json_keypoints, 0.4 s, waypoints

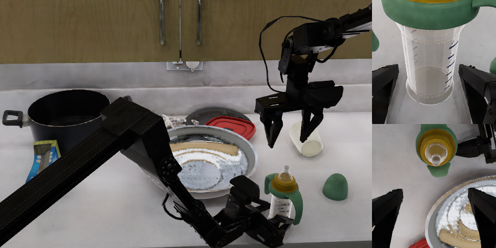R 431 -212 214, 0 -1 -100, -25 97 0, 65. L 418 -211 24, 56 -79 -25, -82 -58 0, 61. Camera -293 24 670, 87 -3 -49, -3 -100 0
{"right": {"points": [431.5, -211.1, 333.9, 441.7, -253.0, 214.1, 420.1, -170.8, 213.7]}, "left": {"points": [351.4, -116.5, 53.3, 385.3, -234.8, 23.6, 451.5, -188.1, 23.8]}}

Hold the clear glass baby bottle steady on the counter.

{"right": {"points": [420.2, -212.6, 298.7, 430.0, -254.5, 178.8, 408.9, -172.1, 178.5]}, "left": {"points": [351.0, -116.6, 53.0, 408.9, -218.0, 23.3, 426.7, -205.6, 23.4]}}
